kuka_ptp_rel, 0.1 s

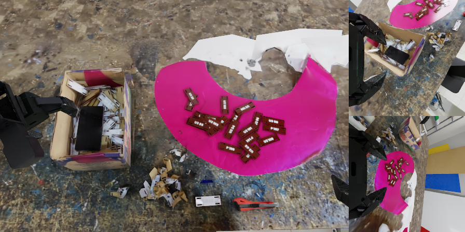R joints 23 -24 -70 -151 5 76 97, 266 -435 247, 74 35 -58, 39 -92 -6, 95. L joints 38 106 42 -125 -1 -12 -71, 396 261 196, 19 -8 -98, -49 85 -16, 95. Camera 162 -47 748, 42 -1 -91, -2 -100 0

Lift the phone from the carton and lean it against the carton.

L: PTP_REL {A1 2.18, A2 5.57, A3 0.62, A4 1.44, A5 -2.51, A6 -2.04, A7 1.61}
